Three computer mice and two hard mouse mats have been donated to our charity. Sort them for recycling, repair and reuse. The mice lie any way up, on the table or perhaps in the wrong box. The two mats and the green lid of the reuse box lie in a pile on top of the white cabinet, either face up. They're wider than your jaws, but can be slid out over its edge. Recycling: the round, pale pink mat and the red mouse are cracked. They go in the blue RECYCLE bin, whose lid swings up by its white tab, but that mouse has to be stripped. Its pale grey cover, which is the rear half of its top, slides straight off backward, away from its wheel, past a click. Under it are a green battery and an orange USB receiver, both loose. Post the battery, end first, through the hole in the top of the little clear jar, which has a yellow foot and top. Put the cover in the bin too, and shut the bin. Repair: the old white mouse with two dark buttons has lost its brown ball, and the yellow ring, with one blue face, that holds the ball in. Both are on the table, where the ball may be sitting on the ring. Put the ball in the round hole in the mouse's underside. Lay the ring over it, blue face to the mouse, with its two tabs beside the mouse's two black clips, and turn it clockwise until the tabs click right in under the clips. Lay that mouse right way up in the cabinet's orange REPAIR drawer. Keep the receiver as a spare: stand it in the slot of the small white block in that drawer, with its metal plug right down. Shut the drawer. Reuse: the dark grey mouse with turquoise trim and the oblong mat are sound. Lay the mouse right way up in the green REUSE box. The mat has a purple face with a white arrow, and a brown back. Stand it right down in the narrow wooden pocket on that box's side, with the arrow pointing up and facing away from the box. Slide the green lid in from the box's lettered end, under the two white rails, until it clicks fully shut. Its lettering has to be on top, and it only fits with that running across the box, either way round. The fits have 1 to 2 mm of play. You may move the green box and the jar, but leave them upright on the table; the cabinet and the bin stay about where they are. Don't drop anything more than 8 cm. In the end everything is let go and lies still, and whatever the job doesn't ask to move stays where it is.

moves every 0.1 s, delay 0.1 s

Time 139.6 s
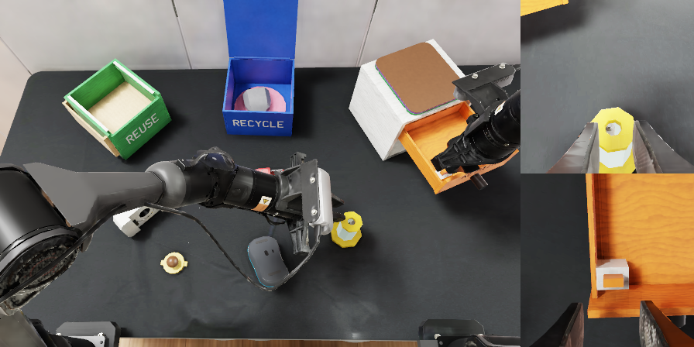C564 R578639322495599512592500539031 L530649304583556500500500400019

hold
hold
hold
L496501505505498502540
L492503510511496503540
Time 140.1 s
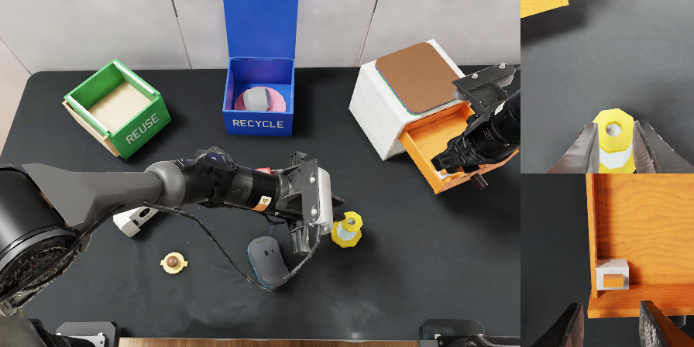C564 R578639322495599512592500539031 L530649304583556500500500400026

L488505516516493506540
L486506520519492507530
L484505520520491510517
L482506520519491511505
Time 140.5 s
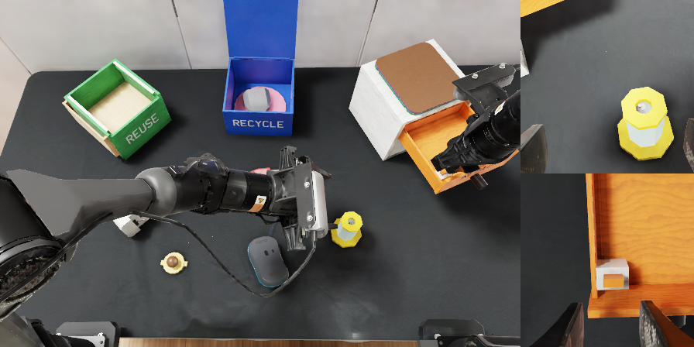C564 R578639322495599512592500539031 L525650310578560518507520402082

L479506520518491513500
L477507520516491515500
L474507520513491518500
L472507520510490519500
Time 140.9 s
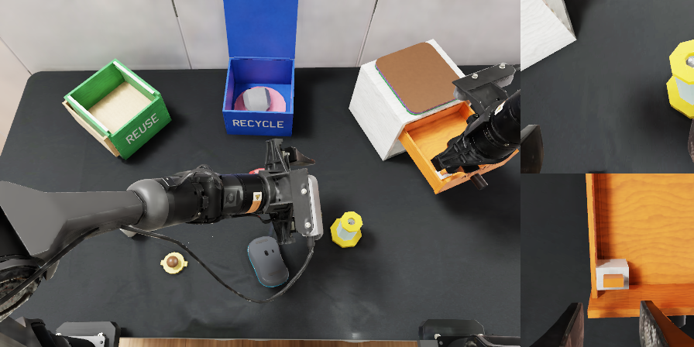C564 R578639322495599512592500539031 L518651316566566537511540409082

L468508520505490520500
L466507521501490521500
L468505520496491517500
L477504512493496512500
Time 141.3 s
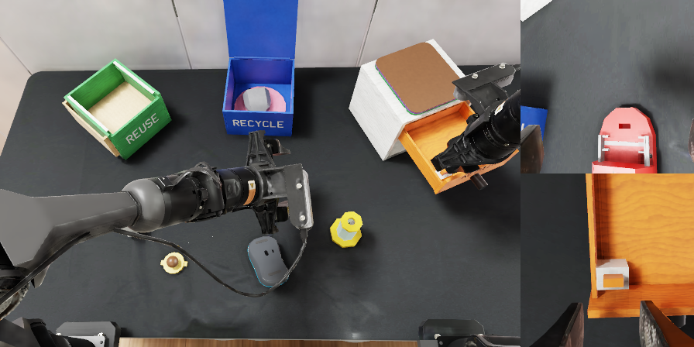C564 R578639322495599512592500539031 L507653323545577546512546412082

L475505511487496510500
L475507511483498507500
L473509511480499505500
L483510504484500502500
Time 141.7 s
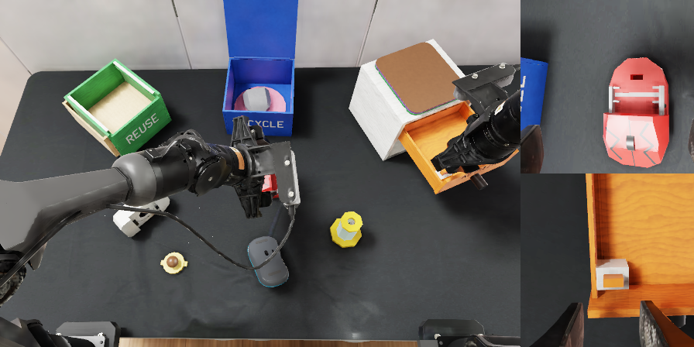C564 R578639322495599512592500539031 L500654327537585538512536407082

L487514501483502498500
L490515501483503496500
L492513502485503496500
L497513500488503496500
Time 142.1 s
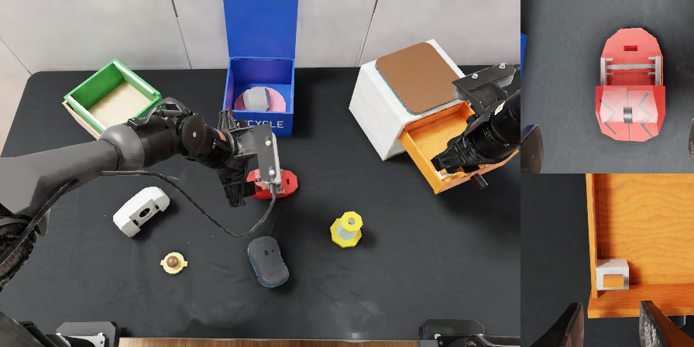C564 R578639322495599512592500539031 L494657329539589522513519403082

L501513499490503496500
L503514499492503496500
L503513499492502496500
L502512499493502496500
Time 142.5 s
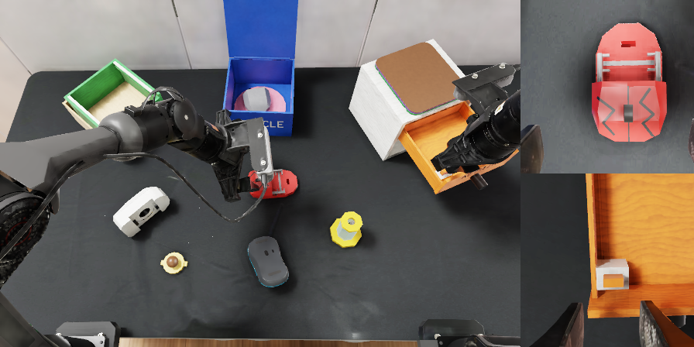C564 R578639322495599512592500539031 L493660331544589514512509401082

L502511499493502496500
L503511499493502496500
L503508498495502497500
L503505497496502498500
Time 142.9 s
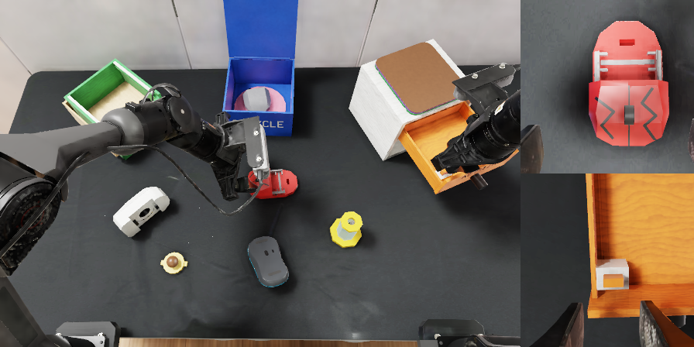C564 R578639322495599512592500539031 L493663331547588509512504401082

L503503497497502499500
L502503497497501499500
L502503497
L502503497
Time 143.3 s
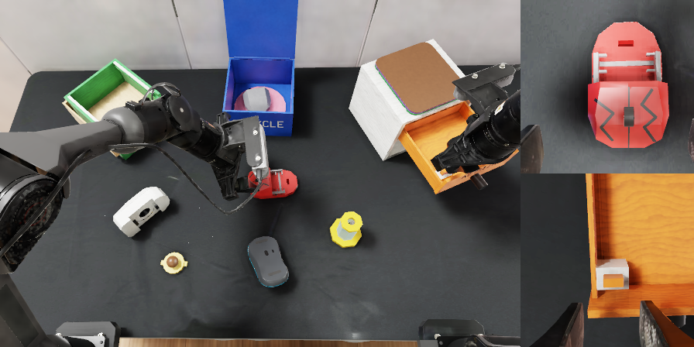C564 R578639322495599512592500539031 L493663331547588508511503401082

L502503497
L501502498
L501500499
hold
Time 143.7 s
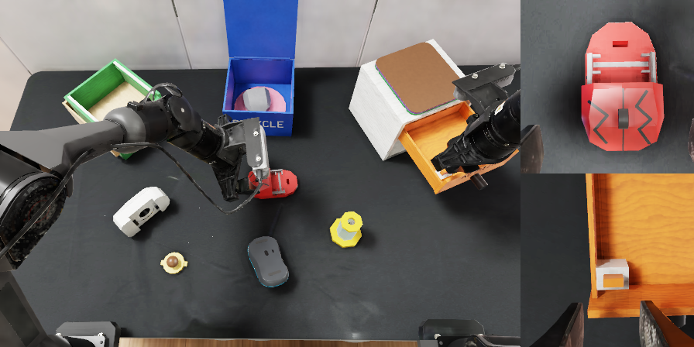C564 R578639322495599512592500539031 L494664330548588506511501401082

hold
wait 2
L505509499500501500500
L509517498500502500500
L511520498
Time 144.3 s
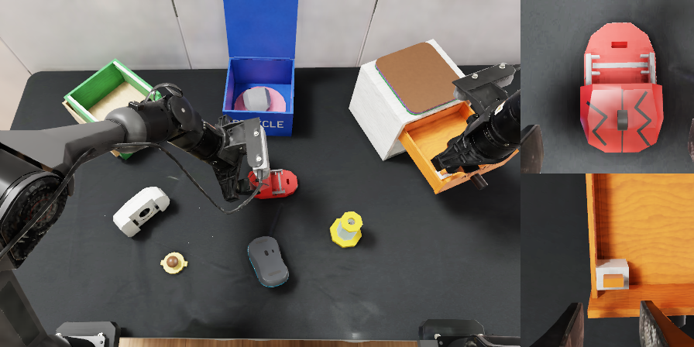C564 R578639322495599512592500539031 L494665330548587505511500401082

L512518499
L511514501502501500500
L509511501
L507508502
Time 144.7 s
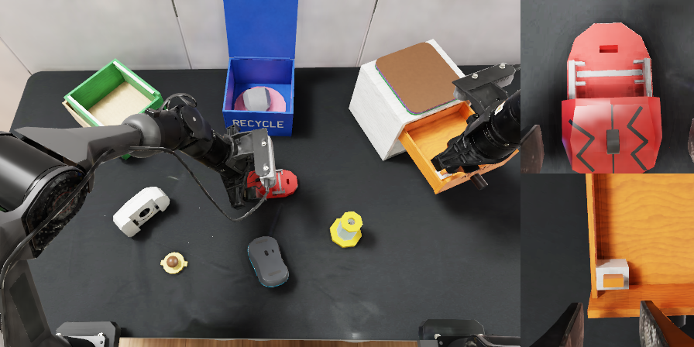C564 R578639322495599512592500539031 L497671329548587503509499400082

L506507502
L506507502
L507508502
L507508502
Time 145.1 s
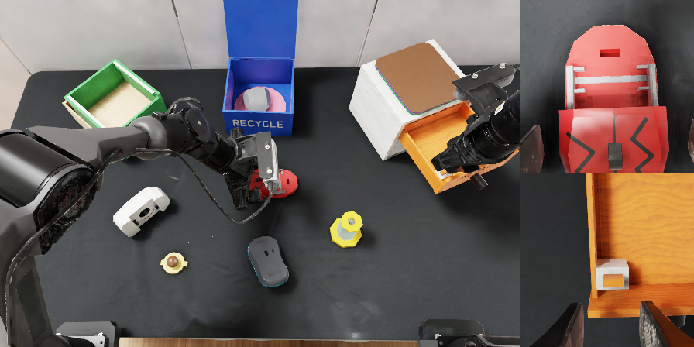C564 R578639322495599512592500539031 L498674329548587503509499400082

L505505502
L503502502
L502501502
L502500502
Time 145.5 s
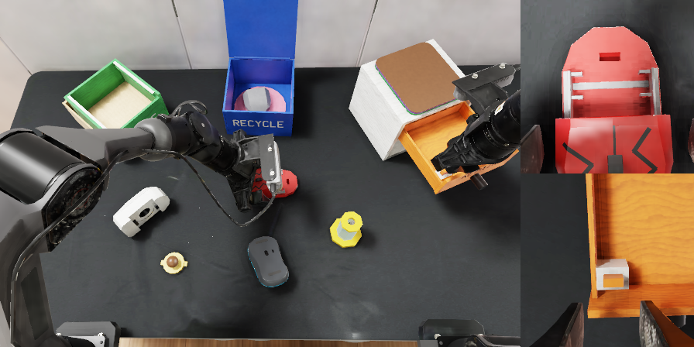C564 R578639322495599512592500539031 L499675329548587503509499400082

L502500502
L502500501
hold
hold
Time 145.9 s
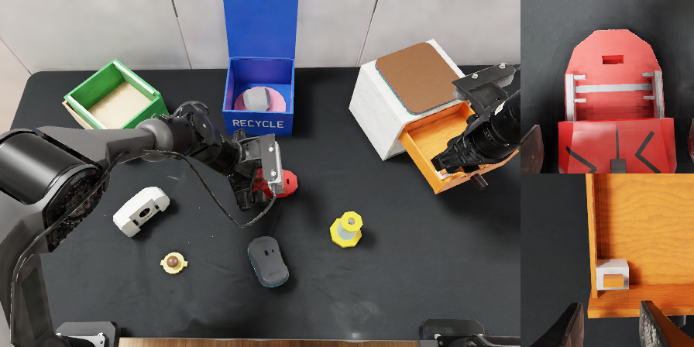C564 R578639322495599512592500539031 L500675329548587505509501400082

hold
hold
L500500500500501500492
L500500500500501500492
L500500500500500500485
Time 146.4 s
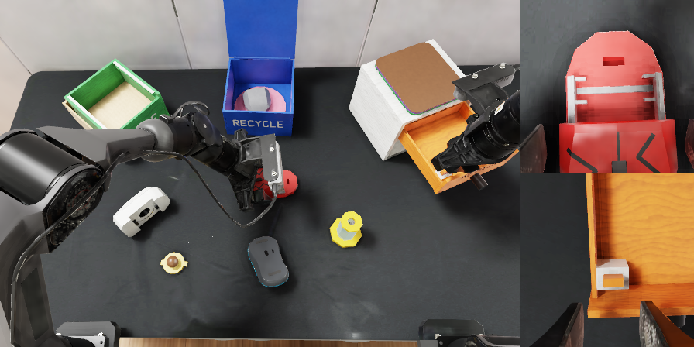C564 R578639322495599512592500539031 L500675330548587505509501400077

L499501499500500500485
L499501499500500500485
L499501499500500500485
L499501499500500501485
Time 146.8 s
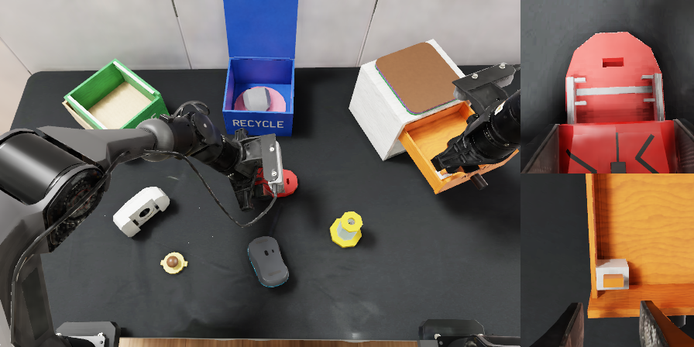C564 R578639322495599512592500539031 L500675330548587505508501400060

L499501500500500501492
L499501499500500500492
L500500499500500500492
L499501500
